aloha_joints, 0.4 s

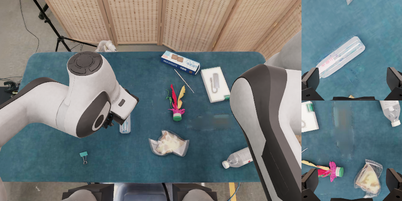R joints -4 -41 -7 -145 -5 105 37, 333 -324 369, 2 -1 -100, -100 1 -2, 85. L joints -17 -24 -9 -151 -7 126 56, 347 69 245, -2 -3 -100, -84 54 0, 85. Camera 155 -54 870, 36 0 -93, 0 -100 -1
[-0.301, -0.423, -0.162, -2.628, -0.120, 2.204, 0.984, 1.00, -0.077, -0.720, -0.114, -2.526, -0.082, 1.828, 0.653, 1.00]

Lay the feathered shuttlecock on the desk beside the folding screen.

[-0.419, 0.011, -0.241, -2.344, -0.114, 2.302, 1.268, 1.00, -0.081, -0.716, -0.119, -2.522, -0.097, 1.811, 0.639, 1.00]
